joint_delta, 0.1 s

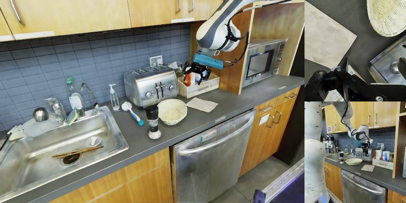R joints -11 6 15 -132 21 156 21, 601 63 157, 32 21 -92, 53 77 36, 81. Camera -13 612 450, 81 -38 -44, -47 -88 -10

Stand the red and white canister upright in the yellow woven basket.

R562531422555191527767506
